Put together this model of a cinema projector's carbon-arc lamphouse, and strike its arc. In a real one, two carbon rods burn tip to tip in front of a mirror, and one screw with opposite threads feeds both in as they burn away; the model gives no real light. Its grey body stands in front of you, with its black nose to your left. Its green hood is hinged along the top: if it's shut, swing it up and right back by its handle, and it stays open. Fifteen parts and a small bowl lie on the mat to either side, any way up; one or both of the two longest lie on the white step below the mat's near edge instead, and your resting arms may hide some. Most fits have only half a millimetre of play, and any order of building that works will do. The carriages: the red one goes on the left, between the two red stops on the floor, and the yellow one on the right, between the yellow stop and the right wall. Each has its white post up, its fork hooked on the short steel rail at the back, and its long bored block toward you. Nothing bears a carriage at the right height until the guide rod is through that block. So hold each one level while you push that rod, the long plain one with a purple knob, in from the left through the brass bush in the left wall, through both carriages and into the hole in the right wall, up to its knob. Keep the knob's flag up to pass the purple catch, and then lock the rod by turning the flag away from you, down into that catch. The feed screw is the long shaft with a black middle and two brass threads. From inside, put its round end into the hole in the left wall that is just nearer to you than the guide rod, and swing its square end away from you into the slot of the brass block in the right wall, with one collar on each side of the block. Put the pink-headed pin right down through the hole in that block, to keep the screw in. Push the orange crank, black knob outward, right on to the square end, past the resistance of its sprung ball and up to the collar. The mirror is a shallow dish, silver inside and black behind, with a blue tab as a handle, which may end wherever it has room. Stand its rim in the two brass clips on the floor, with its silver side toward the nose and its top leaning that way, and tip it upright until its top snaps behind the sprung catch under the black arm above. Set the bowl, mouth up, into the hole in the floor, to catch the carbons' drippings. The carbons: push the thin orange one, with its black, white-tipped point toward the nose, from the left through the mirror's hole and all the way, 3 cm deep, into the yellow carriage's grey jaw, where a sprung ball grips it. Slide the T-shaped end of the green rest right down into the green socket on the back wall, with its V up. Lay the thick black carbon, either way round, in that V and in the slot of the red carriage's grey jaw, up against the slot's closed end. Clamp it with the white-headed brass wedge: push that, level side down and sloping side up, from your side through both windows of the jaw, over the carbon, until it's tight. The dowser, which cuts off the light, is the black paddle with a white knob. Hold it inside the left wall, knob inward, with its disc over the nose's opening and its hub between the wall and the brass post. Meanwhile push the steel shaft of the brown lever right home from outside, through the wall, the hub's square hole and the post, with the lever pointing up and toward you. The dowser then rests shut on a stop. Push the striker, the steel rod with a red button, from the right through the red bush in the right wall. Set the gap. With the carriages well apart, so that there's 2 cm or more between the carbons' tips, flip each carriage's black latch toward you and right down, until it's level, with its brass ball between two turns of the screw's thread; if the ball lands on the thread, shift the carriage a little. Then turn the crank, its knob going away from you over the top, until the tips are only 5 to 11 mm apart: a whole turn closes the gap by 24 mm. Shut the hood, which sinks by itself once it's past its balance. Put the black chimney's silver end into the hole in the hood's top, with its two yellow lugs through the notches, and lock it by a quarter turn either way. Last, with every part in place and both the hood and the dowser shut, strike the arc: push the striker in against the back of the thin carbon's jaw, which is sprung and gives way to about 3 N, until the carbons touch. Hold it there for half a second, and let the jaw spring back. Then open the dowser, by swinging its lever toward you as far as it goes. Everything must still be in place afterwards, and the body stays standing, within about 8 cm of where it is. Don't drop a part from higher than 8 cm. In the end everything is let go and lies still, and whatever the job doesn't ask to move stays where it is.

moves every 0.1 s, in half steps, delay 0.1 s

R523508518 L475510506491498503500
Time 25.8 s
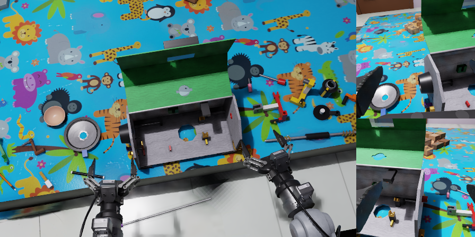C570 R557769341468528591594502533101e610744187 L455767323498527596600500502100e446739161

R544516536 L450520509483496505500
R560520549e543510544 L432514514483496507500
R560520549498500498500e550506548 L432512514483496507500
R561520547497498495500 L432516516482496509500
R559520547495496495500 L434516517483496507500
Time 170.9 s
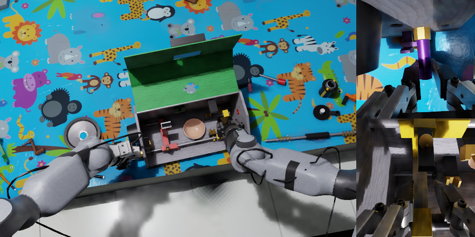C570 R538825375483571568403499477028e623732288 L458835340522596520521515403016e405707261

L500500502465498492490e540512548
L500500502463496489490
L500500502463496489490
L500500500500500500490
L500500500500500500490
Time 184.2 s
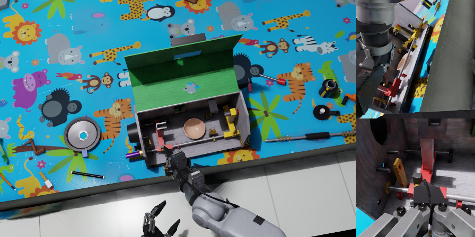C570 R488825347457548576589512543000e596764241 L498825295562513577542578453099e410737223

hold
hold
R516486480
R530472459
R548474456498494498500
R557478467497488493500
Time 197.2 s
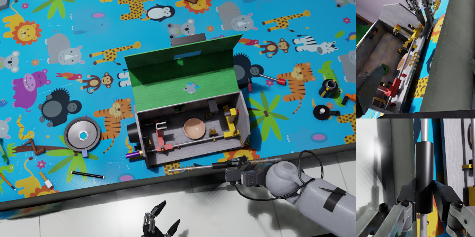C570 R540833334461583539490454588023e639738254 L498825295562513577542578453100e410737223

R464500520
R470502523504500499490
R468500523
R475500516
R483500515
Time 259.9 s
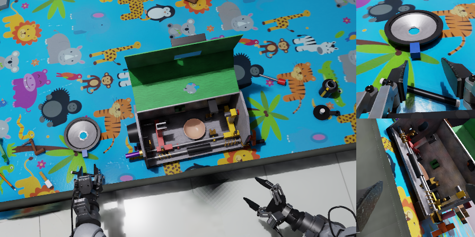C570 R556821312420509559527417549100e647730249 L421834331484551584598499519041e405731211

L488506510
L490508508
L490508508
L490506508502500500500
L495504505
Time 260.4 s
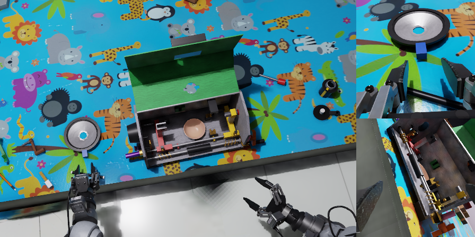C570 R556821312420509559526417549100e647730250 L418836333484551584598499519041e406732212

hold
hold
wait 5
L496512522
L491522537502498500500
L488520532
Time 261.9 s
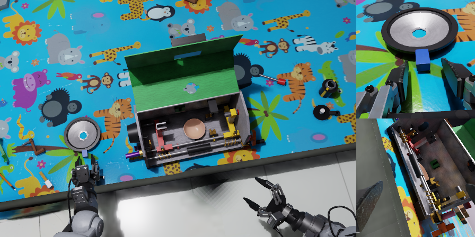C570 R556821312420509559526417548100e647730250 L416842343484550585598499519041e411738219

L494508511
L496508513
L494508511
L494508511
L494506509
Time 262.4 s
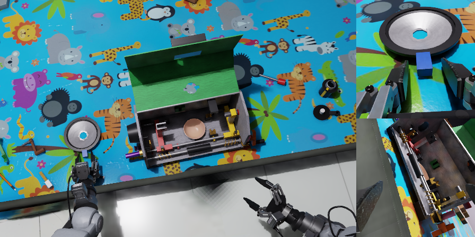C570 R556821312420509559526417548100e647730250 L415844346483550585598499519041e413740221

L495504503
L496502501
hold
hold
hold
L498500498502500500460
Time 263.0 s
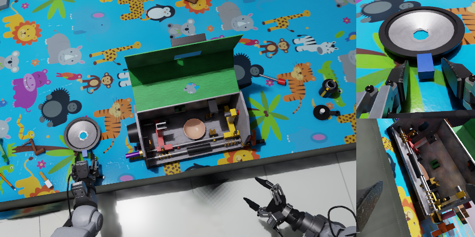C570 R556821312420509559526417548100e647730250 L415844346483550585598499520041e413740222

L500500500502500500460
L500502498500500500471
L501502496498500500483
L501502496498500500483
L501502496500500500483
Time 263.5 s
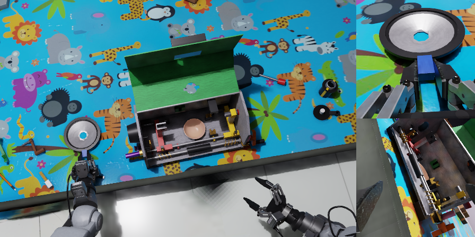C570 R556821312420509559526417548100e647730250 L415844347483549586598499520018e414740222

L501504496
L501504496
L501502496
L501502496
L503502496
L503502496
L501502496
L501502496
L503502496
L503502496
L501502496
L501502496
L503502496
L503502496
L501502496
L501502496
L503502496
L503502496
L501502496
L501502496
L503502496
L503502496
L501502496
L501502496
L503502496
L503474496
L503444496
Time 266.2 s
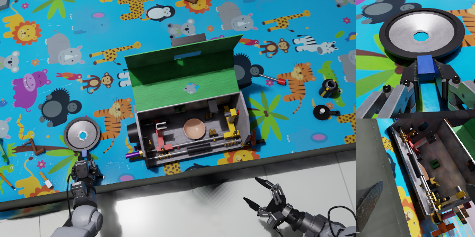C570 R556821312420509559526417548100e647730250 L415843347483549585598499520018e413739221

L510420500501500492490
L522412500503500484490
L535398498504500476490
L543388497503498470490
L549380500504498468490e469448458
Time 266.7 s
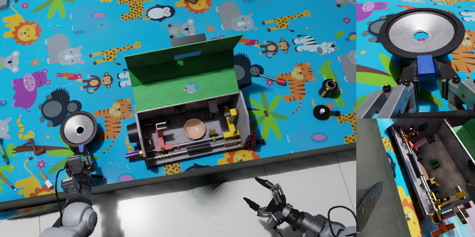C570 R556821312420509559526417548100e647730250 L418820346488551585596484522018e403727214

L551378501506498468490e473450459
L547380498506498468490
L545382498506500468490
L545380500506500468490
L545380498505500470490
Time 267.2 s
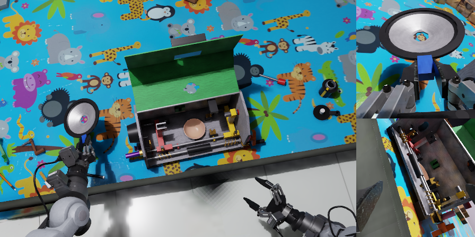C570 R556821312420509559526417548100e647730250 L427794346499550587588459524018e396714207

L547380498505500470490
L547382496506498468490
L566400495504498466490e495472483
L588416495504498466490e502500488
L590454494505500470490
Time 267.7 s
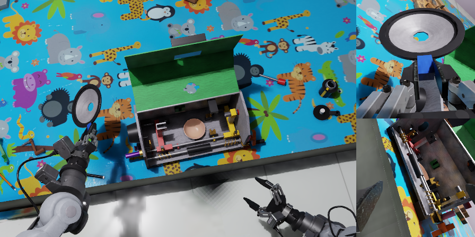C570 R556821312420509559526417548100e647730250 L440767345511545588571434525018e392702203

L587482493504500476490
L579502490500498480490
L558500492500500486490
L558498494502500486490
L566500493501500482490
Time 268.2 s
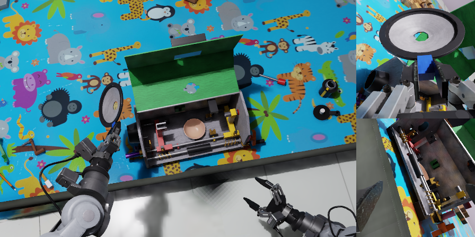C570 R556821312420509559526417548100e647730250 L458762345517540590557421524018e396713204

L583504488500500480490
L556502492500500486490e524546500
L560500492500500486490e527548499
L564498495503498482490
L581498492502500478490
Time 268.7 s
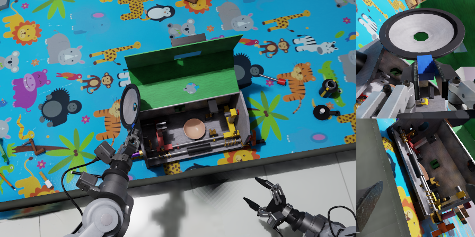C570 R556821312420509559526417548100e647730250 L473763344521536591546414524018e401724205

L556504492500500486490
L556500492500500488490
L567500491501498484490
L581500490502500478490
L556500492500500486490
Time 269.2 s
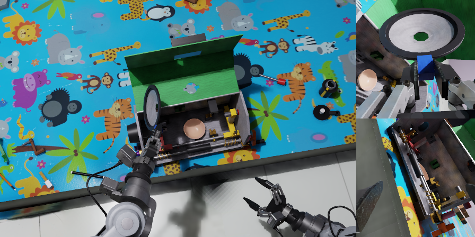C570 R556821312420509559526417548100e647730250 L492762343526530592530407522018e411737207

L552504493500498488490e541542495
L564502495501498482490e556552492
L577506491500500478490
L550506493500498486490
L538530492500498488490
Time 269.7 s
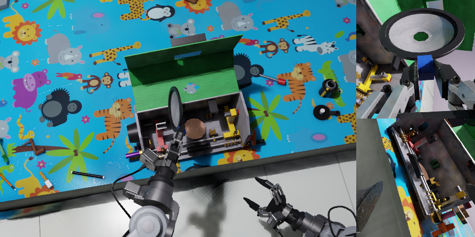C570 R556821312420509559526417548100e647730250 L506762342529525592516404521018e423747206

L538554494501498484490
L540576493497498481490e557532463
L526556492498500487490e544522469
L521554494498498487490
L527558497501498484490
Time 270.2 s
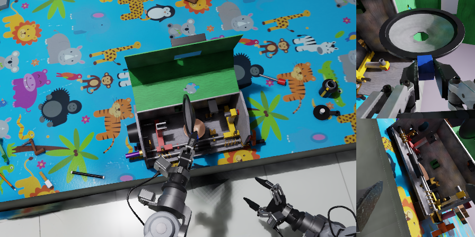C570 R556821312420509559526417548100e647730250 L514772341531520593504402520018e432753201

L536574492499498482490
L524560492498498487490
L526558492498500487490
L531560495499498482490
L536576492497498481490e559520488
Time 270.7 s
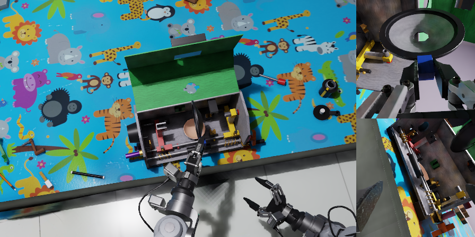C570 R556821312420509559526417548100e647730250 L522786342532513594487402518018e443758199

L526556492498500489490
L521556496498498487490
L526556501501496484490
L525554496498498487490
L516540511499500494490
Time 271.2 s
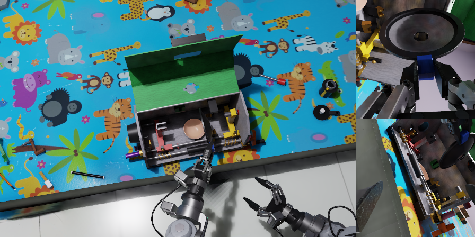C570 R556821312420509559526417548100e647730250 L528798341532509594475405517018e453761199

L511528528501500496490
L505516540e504508545
L500508536e492506543
L503502531
L503502515
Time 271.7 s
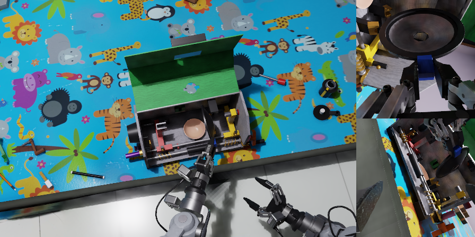C570 R556821312420509559526417548100e647730250 L530803349532508594473405517018e456763207

L504502513
L504504513
L503502515e487500526
L502502514e485498528
L503500515
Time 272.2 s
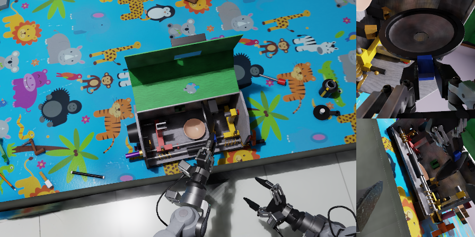C570 R556821312420509559526417548100e647730250 L530804352532508594472406517018e456764211

L502502513
L503502509
L504500503
Le490498508
Le490498508
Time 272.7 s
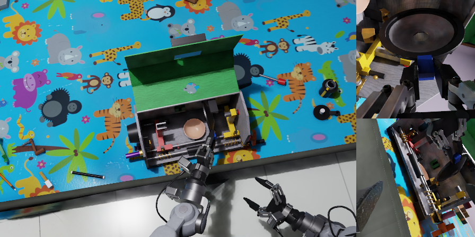C570 R556821312420509559526417548100e647730250 L530804354532508594472406517018e455764214

hold
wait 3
L502498502
L503498505
L503500505498500502490
L506504503
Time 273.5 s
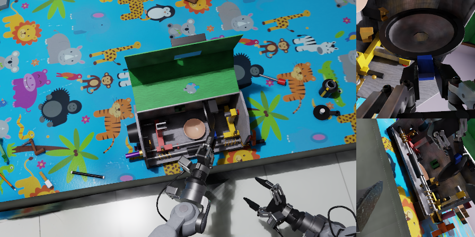C570 R556821312420509559526417548100e647730250 L530805355532509594473405518018e454763216

L506504501
L506506501e491498517
L504510499e489496518
L504510499499500504490
L502514500
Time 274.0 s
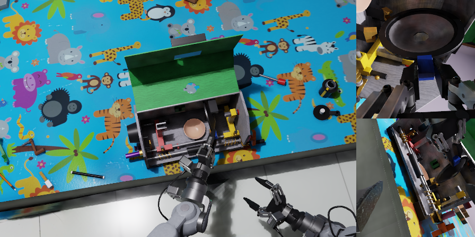C570 R556821312420509559526417548100e647730250 L531806355531509595474405518018e454763218

L506514501
L506514501500502502490
L504516499e495498515
L502510500e494498513
L502508500
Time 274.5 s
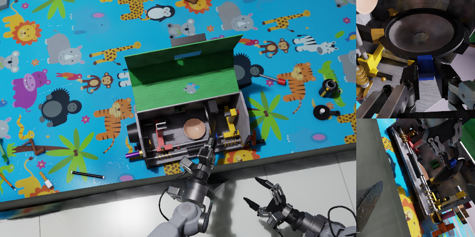C570 R556821312420509559526417548100e647730250 L532809355532509594475405518018e454763220

L500500500
hold
hold
hold
hold
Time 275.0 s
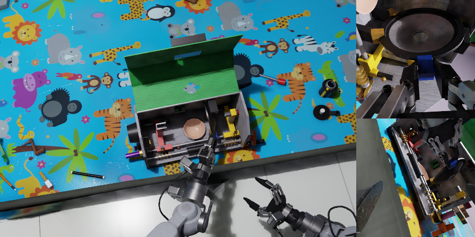C570 R556821312420509559526417548100e647730250 L532808355532510594475405518018e453763220

L504504499499500506490
L511506498498500512490
L512504500497500516490
L512504500497500518490
L512504500495500517490
L512502500495500515490
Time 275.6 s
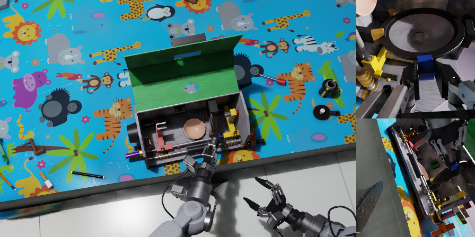C570 R556821312420509559526417548100e647730250 L534809355530515594487403520018e453763222

L512502500495500515490
L514504500497500518490e498498524
L510502500498500510490e497498518
L508502499
L500500500500500500490
